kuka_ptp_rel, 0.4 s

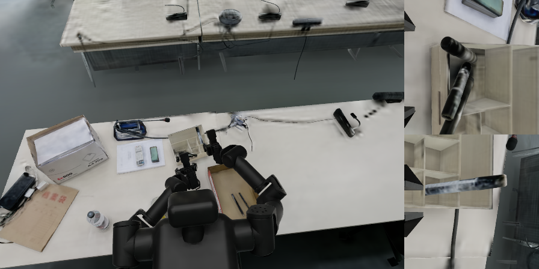R joints -38 -28 44 -88 -62 44 -29, 597 -109 104, 71 22 -67, 29 -96 -1, 28. L joints -19 11 -44 -95 61 28 74, 480 38 58, 67 17 -72, 25 -97 1, 87. Camera -149 -23 1366, 54 -4 -84, -9 -100 -1

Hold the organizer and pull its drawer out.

R: PTP_REL {A1 -6.07, A2 6.43, A3 -2.39, A4 11.48, A5 -4.38, A6 12.57, A7 -3.92}
R: GRIP(27.6)
L: GRIP(87.4)
